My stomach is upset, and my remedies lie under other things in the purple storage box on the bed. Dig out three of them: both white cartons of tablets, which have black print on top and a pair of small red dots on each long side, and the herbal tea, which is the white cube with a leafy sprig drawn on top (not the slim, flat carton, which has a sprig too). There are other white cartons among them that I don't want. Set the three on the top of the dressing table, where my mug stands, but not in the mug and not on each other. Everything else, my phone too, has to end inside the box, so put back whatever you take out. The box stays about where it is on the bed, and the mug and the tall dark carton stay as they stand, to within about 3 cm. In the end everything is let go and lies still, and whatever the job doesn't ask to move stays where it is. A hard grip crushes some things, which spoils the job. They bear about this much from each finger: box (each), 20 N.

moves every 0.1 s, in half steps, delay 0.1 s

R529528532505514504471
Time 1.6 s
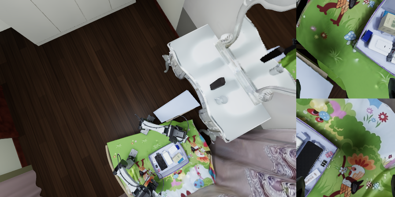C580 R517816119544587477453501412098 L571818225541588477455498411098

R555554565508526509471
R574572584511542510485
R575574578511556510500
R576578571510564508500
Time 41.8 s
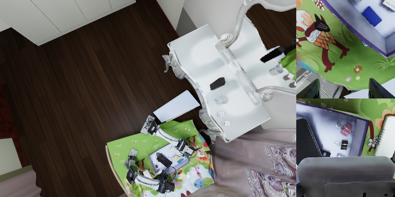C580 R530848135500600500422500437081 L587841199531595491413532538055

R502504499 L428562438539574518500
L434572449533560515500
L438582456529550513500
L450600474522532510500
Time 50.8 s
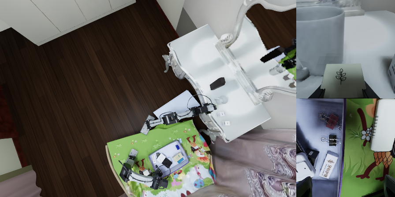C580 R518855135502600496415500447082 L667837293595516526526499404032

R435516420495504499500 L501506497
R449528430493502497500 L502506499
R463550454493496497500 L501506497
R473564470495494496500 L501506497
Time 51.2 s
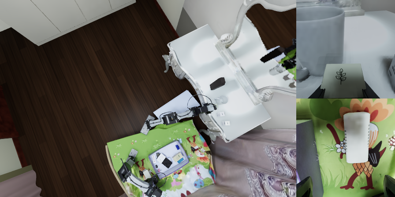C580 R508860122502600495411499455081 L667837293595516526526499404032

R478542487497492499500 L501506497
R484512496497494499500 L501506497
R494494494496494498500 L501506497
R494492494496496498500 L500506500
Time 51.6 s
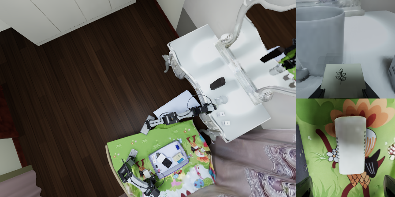C580 R506868120502600495412499453081 L667837293595516526526499404032

R495492496 L500506500
R494492494 L498506501
R495492496 L498506501
R498494497 L499506503
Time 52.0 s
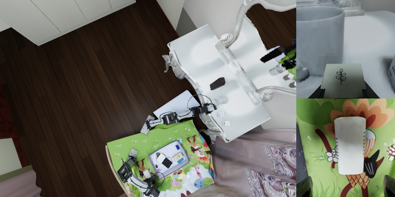C580 R506867119502600494412499452081 L667837293595516526526499404032

L499504503
L498504501
L500504500
R496530498 L500504500498500501523
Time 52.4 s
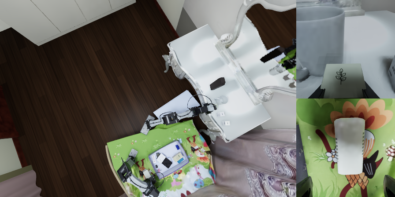C580 R505867119503600493413499452081 L667837293595516526527499404032

R495560496 L500504500498500501523
R490580499502498503500 L499496498499502498512
R489584502505498504500 L501496497
R490580503506498506500 L499494498
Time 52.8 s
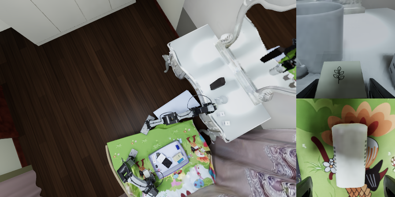C580 R506875118506599490412501452081 L668838293595518526527500404054

R490576506507498508500 L499496498
R492568507506498506500 L499494498
R494564506506498506500 L499496498
R493550509506500506500 L500496500
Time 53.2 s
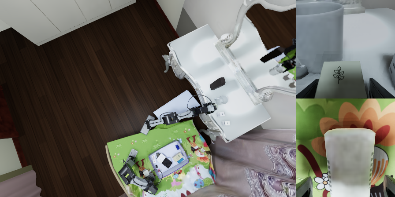C580 R505886117506599490413500451081 L668838293595518526527500404054

R493536509507500508500 L500496500
R494522506506500506495
R496516505505500504495 L500496500
R496514505505500504495
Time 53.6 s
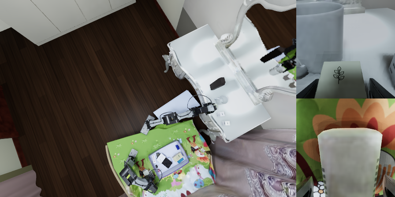C580 R505890118505599491413500451078 L668838293595518526527499404054

R496514505505500504495
R498512504505500504495
R496512505505500504495
R498510504504500502495
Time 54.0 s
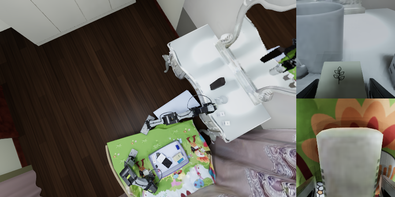C580 R504891118504600492413500450071 L668838293595517526527499404054

R499504503503500501495
R501502502503500501495
R501502502502500499495
R503500501502500499495
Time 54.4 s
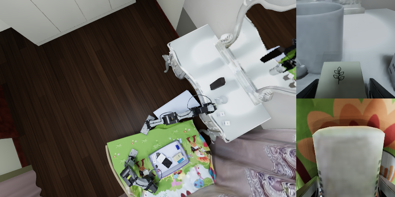C580 R504892118503600493413499451064 L668838293595517526526499404054

R503498501500500500495
R503498501500500500495
R503498501500500500495
R503498501500500500495
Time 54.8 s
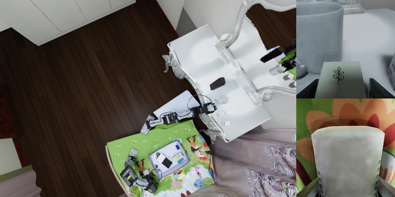C580 R504892118503600493413499451057 L668838293595517526526499404054

R503498501500500500495
R503498501500500500495
R502498499500500500495
R502498499499502498495
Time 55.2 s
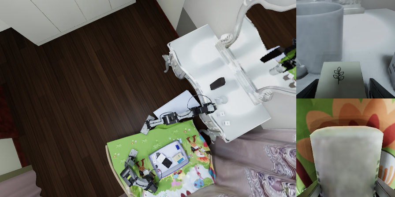C580 R504892118503600493413499451053 L668838293595517526526499404054

R502498499499502498495
R502498499500500500508
hold
hold
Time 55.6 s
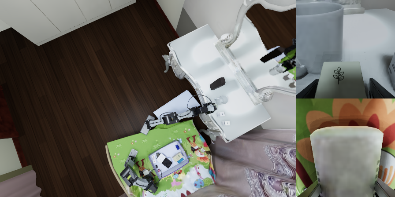C580 R504892118503600493413499451053 L668838293595517526526499404054

hold
R502468499499494498500 L497492499
R503436501499486498500 L495486499
R510394494497468495500 L475476494
R522362487491450489500 L458466488
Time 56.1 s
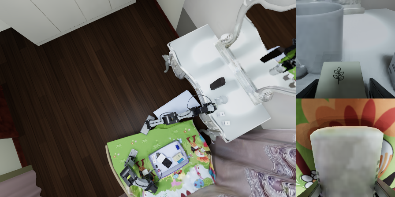C580 R501888120498600497415497448053 L668838293595517526526499404054

R535352488491432485500 L417438478
R538356498492418486500 L389406471
R558386519494406487500 L375378468502500492500
R579412539496398489500 L374358466505498485500
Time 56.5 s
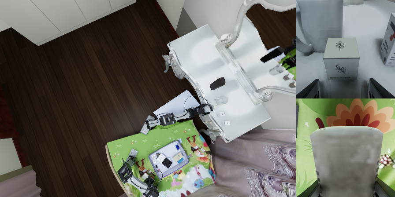C580 R505866119501600497434499425053 L655837289594524525526499404054

R605448565498390489500 L378374468503498486500
R619478578500388493500 L381404469504498491500
R625498588503388498500 L420440480503498493500
R626498590503390498500 L456460489503498493500
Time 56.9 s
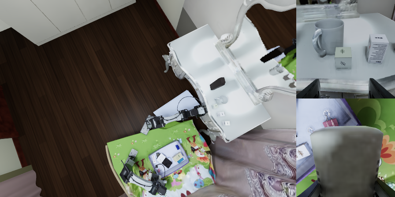C580 R522857129506600498484499401053 L637821285595519525526498404054

R628496589502392496500 L481476495
R626496590502392496500 L485484498
R609512579502404496500 L485478498
R591528569502414496500 L486478497
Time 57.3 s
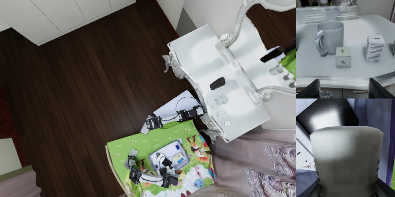C580 R544858142505600503538501407053 L635820284595519525526498403054

R556548546503440498500 L487476498
R539562530502458496500 L490476499
R519564516503476498500 L495486499
R497572514504484502500
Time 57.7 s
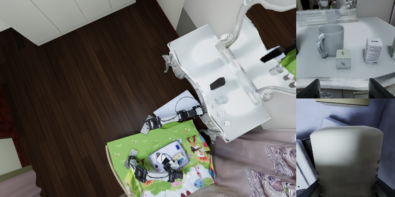C580 R554865148507600504563499422053 L634817284595517526526498403054

R489572513506490506500
R488568514506492506500
R490546515505494504500
R489530513505494504500
